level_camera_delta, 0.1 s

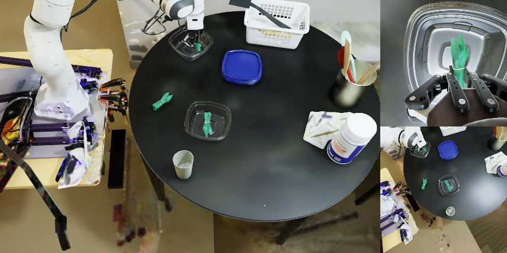R 13 1207 1160, 2 100 -1, 63 -1 77, 23. Camera 1241, 0 86 51, 100 1 0

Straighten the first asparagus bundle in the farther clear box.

R494514500501516503477
